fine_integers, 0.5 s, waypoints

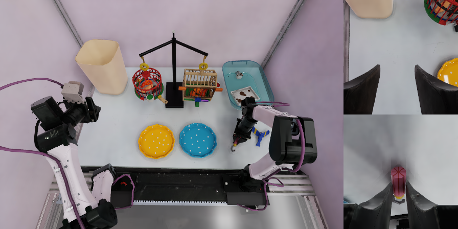R 214 -305 14, 0 0 -100, -43 -90 0, 16. L 248 355 286, 90 -11 -42, -12 -99 0, 48. Camera -123 9 849, 51 3 -86, 1 -100 -3
21362,-30455,1358,-30597,6968,15,1599,24824,35478,28571,25944,-1579,16554,4813

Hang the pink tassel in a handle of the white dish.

21738,-30199,3712,-30077,8969,152,0,24827,35466,28575,25944,-1600,16558,4896
